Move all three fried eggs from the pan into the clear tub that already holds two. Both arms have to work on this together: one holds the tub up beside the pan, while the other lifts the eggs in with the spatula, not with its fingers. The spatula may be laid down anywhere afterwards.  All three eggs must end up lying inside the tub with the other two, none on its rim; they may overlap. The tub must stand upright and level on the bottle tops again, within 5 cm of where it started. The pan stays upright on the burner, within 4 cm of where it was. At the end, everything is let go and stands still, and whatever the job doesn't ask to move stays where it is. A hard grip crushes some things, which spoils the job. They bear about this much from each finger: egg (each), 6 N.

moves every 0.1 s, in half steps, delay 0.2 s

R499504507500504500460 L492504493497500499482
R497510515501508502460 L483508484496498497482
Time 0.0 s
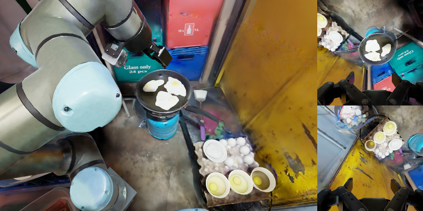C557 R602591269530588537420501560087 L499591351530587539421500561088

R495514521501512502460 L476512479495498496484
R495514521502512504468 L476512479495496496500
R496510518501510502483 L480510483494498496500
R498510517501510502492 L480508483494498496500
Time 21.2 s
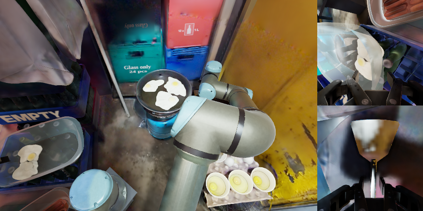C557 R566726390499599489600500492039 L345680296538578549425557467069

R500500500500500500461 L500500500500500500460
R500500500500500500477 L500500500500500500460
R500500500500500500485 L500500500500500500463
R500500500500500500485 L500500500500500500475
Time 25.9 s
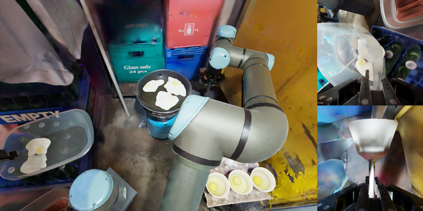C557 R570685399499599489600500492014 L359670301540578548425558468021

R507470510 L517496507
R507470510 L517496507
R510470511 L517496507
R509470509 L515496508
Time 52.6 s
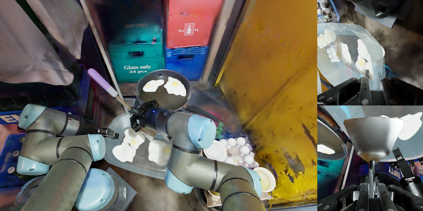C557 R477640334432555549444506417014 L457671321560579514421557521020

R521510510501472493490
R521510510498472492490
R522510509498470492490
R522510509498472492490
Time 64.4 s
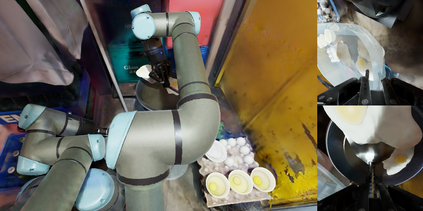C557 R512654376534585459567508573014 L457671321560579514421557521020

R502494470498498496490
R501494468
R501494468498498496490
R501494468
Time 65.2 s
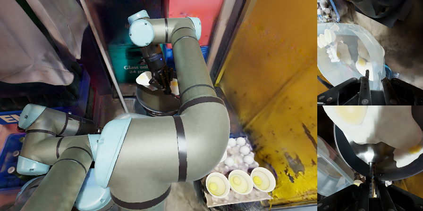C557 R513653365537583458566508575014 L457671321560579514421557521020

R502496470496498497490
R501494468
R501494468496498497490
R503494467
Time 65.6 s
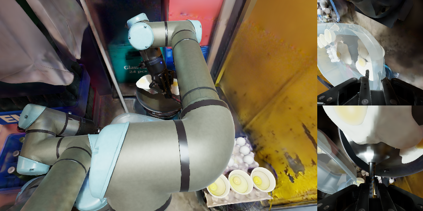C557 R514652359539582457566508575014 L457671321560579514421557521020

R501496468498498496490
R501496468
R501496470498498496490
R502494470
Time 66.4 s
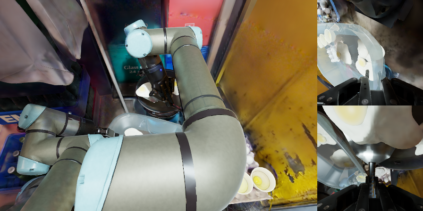C557 R515650348542579455565508575014 L457671321560579514421557521020

R501496468498498496490
R501496468498498496490
R502496470
R502498470496500497490
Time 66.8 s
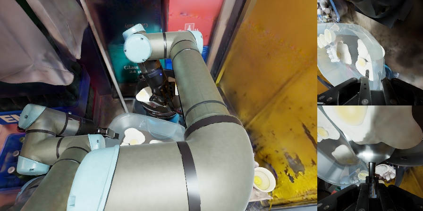C557 R515649341544578455565508576014 L457671321560579514421557521020

R502498470498500496490
R503498467497500495490
R502498465
R501498468496498497490
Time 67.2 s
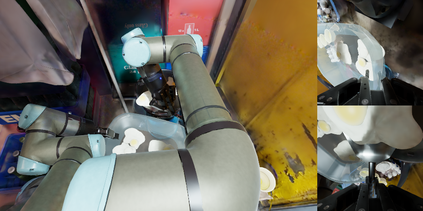C557 R516649335546576454564508576014 L457671321560579514421557521020

R501498468
R504498469496498497490
R504498469
R502498470498498496490
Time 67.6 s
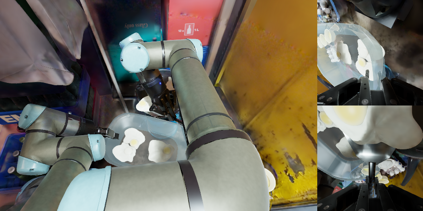C557 R517649330547575453564508576014 L457671321560579514421557521020

R501498468498498496490
R501500468497498495490
R503500467
R503498467498498496490
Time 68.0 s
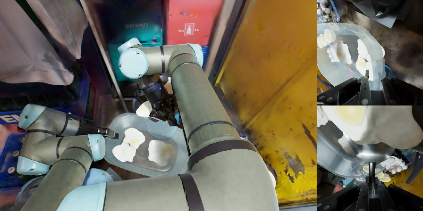C557 R517648324549573452563508577014 L457671321560579514421557521020

R503498467498498496490
R501500468497498495490
R502500470
R502500470498500496490
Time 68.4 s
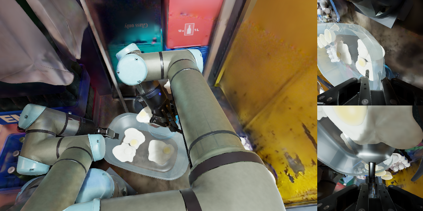C557 R518648319551571452563508577014 L457671321560579514421557521020

R504498469498500496490
R503500467497498495490
R503500467
R503500467496498497490
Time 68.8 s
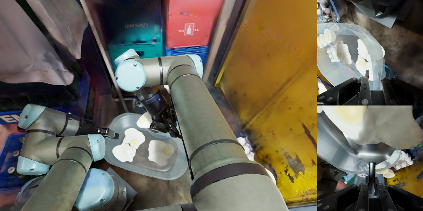C557 R518648313553569451563507577014 L457671321560579514421557521020

R503500467496500497490
R503500467
R502500470498498496490
R502500470497498495490
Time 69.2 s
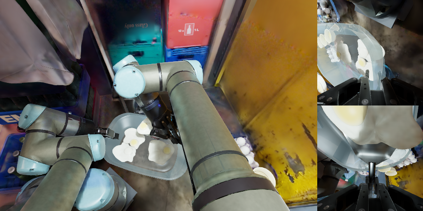C557 R519648307554567450562508578014 L457671321560579514421557521020

R500502469496498493490
R500504466497500495490
R500502466497498495490
R503502467495498496490
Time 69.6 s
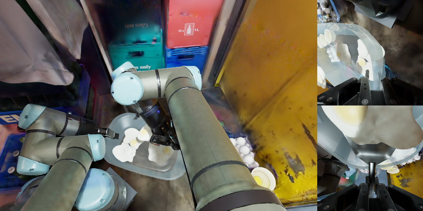C557 R519648301557565449562507578014 L457671321560579514421557521020

R501502468495498496490
R501504468495500496490
R500502473
R494510488495500491490
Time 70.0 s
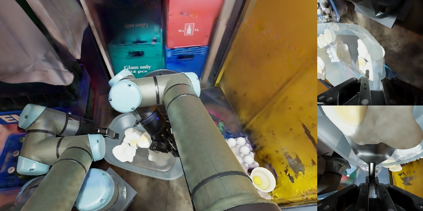C557 R520648295559562448561508579014 L457671321560579514421557521020

R488520499495498489490
R483528506491498487490
R483528506489500488490
R485520506493500490490
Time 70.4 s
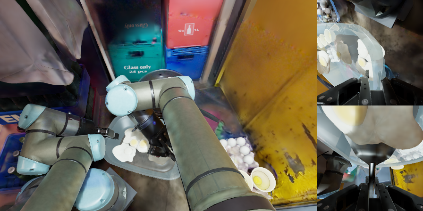C557 R519651293562557446562507579014 L457671321560579514421557521020

R488522506494500492490
R490524507495500491490
R488530508492500488490
R490524507494500492490
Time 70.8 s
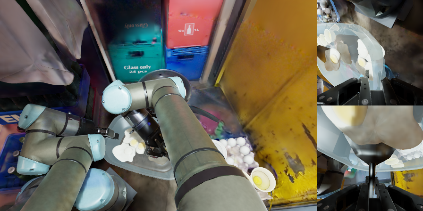C557 R516655294565551444562507578014 L457671321560579514421557521020

R490518507493500490490
R490514507491500487490
R490502507489498483490
R490490507486498482490
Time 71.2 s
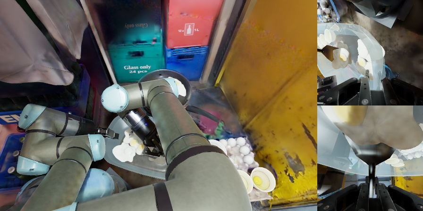C557 R514658295568544441563506578014 L457671321560579514421557521020

R492480506486500482490
R492480506486500482490
R504482498491500487490
R512482489492500488490
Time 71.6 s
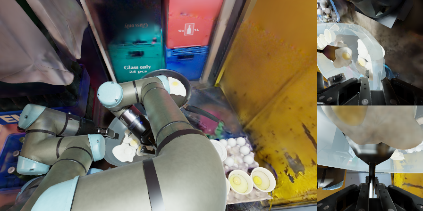C557 R513656297572532439563506577014 L457671321560579514421557521020

R520482483496500493490
R521480485
R520484487
R515482490
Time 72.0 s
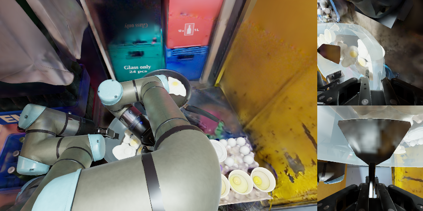C557 R515653295574524437563505577014 L457671321560579514421557521020

R513476491501500502490
R512470492503500505490
R513470491503500505490
R512472489503500505490
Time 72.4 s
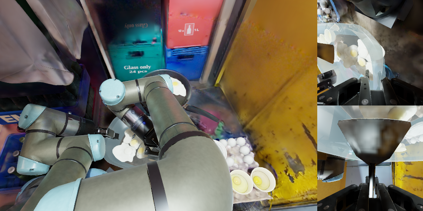C557 R518649293574525438563505577014 L457671321560579514421557521020

R512476492503500505490
R512476492505500504490
R510474493505500504490
R512472492505500504490
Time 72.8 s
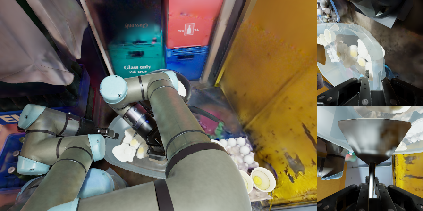C557 R520644291573529438563506577014 L457671321560579514421557521020

R512472492504500507490
R512476492503500505490
R506486495
R502496499
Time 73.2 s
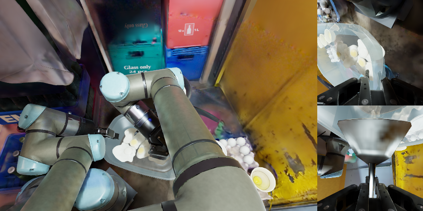C557 R522639290572533439563506577014 L457671321560579514421557521020

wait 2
R507500510501500502490
R515500520504502503490
R519500528505504504490
R518500527505506504490
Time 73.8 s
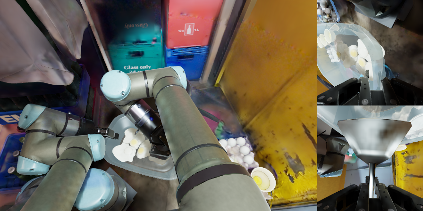C557 R524638291571535439563506577014 L457671321560579514421557521020

R518502527503506505490
R518502527505506504490
R517502529505504504490
R516502528505504504490
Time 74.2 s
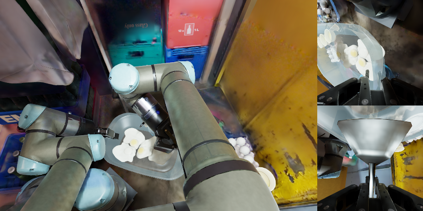C557 R527637296568539438566506575014 L457671321560579514421557521020

R518502527503504505490
R519502528505504504490
R519502528505506504490
R519502528505506504490
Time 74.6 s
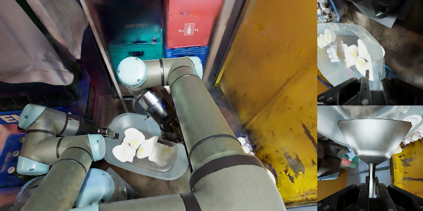C557 R530637300565542437567506574014 L457671321560579514421557521020

R518502527503506505490
R512502519
R512502519504502503490
R514502522504504503490
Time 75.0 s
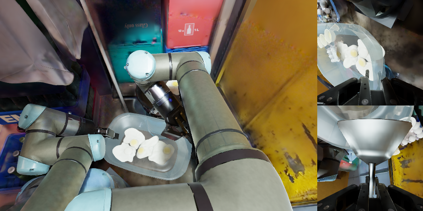C557 R533637305562546436570506571014 L457671321560579514421557521020

R519502528505504504490
R517502529503504505490
R516502528505504504490
R516502528505506504490
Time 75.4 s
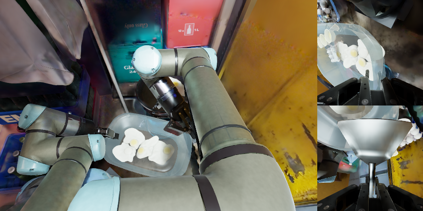C557 R536637309559548436571506570014 L457671321560579514421557521020

R518502527505506504490
R519502528505504506490
R513502520
R512502519504504503490
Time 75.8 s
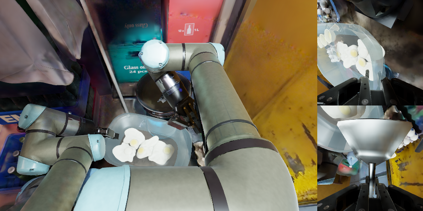C557 R539637314556552435573506568014 L457671321560579514421557521020

R511504521504504503490
R516504528505506504490
R516504530505504506490
R517504529505506506490
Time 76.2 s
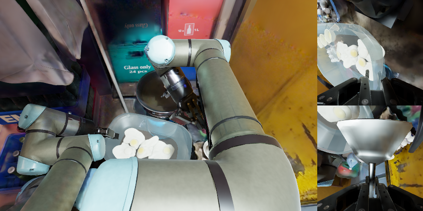C557 R541638318553555436574506567014 L457671321560579514421557521020

R516504530505504506490
R517506529505504504490
R516504530505504504490
R510504520504504503490
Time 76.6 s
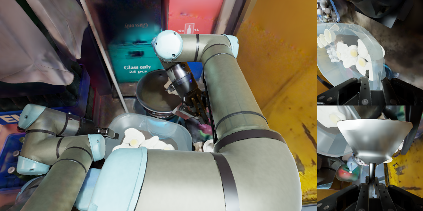C557 R544638323549559436576506565014 L457671321560579514421557521020

R510504520506504504490
R512506523506504504490
R514508531507504505490
R514508531507504505490
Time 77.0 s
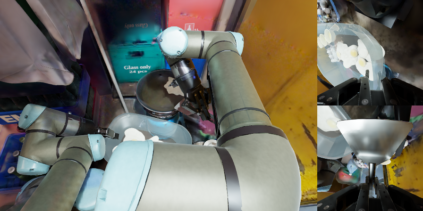C557 R547638327546562437578506563014 L457671321560579514421557521020

R513508529507504505490
R514506531507506505490
R514508531507506505490
R514508531507504505490
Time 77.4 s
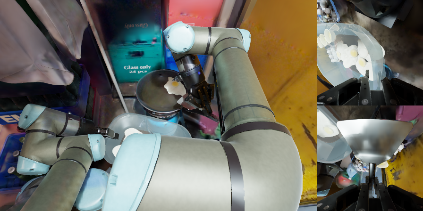C557 R549639332543567439579506561014 L457671321560579514421557521020

R510506520
R508506520505502502490
R508508525506504504490
R510510533509506504490
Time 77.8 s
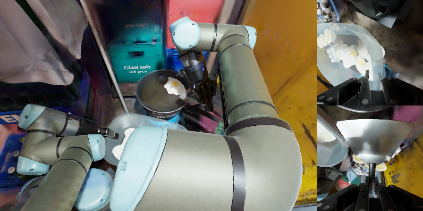C557 R551640337539570440580505559014 L457671321560579514421557521020

R510510533510504506490
R511510530509504504490
R511510530509504504490
R511510530509506504490
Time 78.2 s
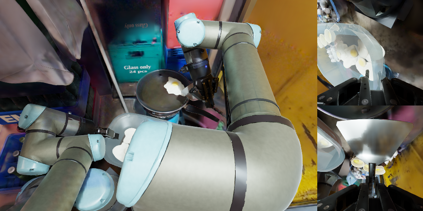C557 R553641342536574443582504557014 L457671321560579514421557521020

R510510533510504506490
R510512533510504506490
R509512531509504504490
R509514531509506504490
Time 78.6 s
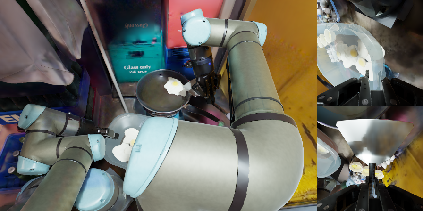C557 R555643347532579447583504555014 L457671321560579514421557521020

R508512532509504504490
R508512532512504505490
R508512532512504505490
R509514531512504505490
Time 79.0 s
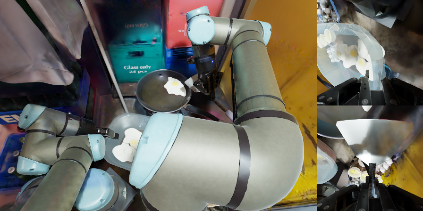C557 R557645353528583451585503553014 L457671321560579514421557521020

R507510526508504503490
R507510526508504503490
R507512528509504504490
R508514532510504506490
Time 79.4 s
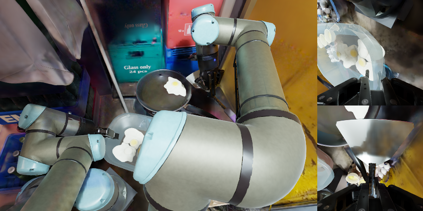C557 R558646358525586456586501551014 L457671321560579514421557521020

R508512532510504506490
R508512532511504503490
R509512531511504503490
R508514532511504503490
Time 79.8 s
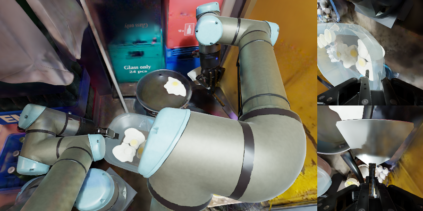C557 R559648364521590461587501549014 L457671321560579514421557521020

R506512524507504505490
R506510524509504504490
R507510526509504504490
R508514532511504503490
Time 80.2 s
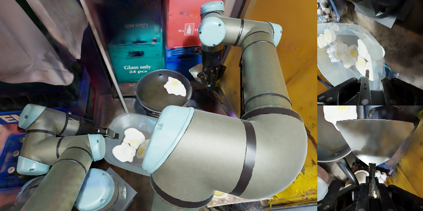C557 R561650369517593467588500547014 L457671321560579514421557521020

R508514532509504504490
R508514532509504504490
R510512533510504506490
R509514531512504505490
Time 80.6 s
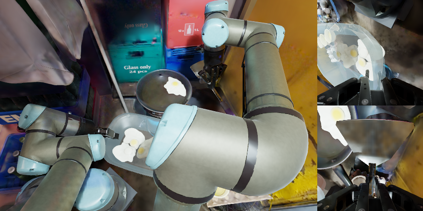C557 R562651374515595472589500545014 L457671321560579514421557521020

R507510526509504504490
R506512524508504503490
R507514526508504503490
R508516529511504503490
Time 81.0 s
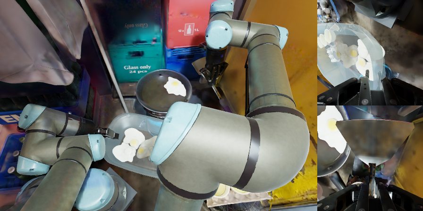C557 R563653379511597477591500542014 L457671321560579514421557521020

R507516530510504506490
R507516530510504506490
R508516532509504504490
R509516531511504503490
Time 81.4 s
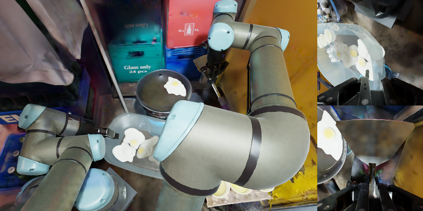C557 R564655384508598483592499540014 L457671321560579514421557521020

R507514526509504504490
R507518521508504503490
R503526519506502504490
R506532520506504504490
